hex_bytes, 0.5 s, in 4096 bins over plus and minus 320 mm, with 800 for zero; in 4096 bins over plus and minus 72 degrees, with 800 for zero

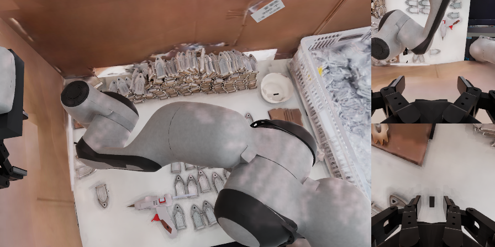R -253 871 255, 0 100 0, 87 0 50, 36. L -253 390 98, -1 100 -4, 19 -4 -98, 85. Camera 901, 0 95 32, 100 0 0

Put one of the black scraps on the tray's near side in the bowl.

7FD801800800800800922800800800800800800003
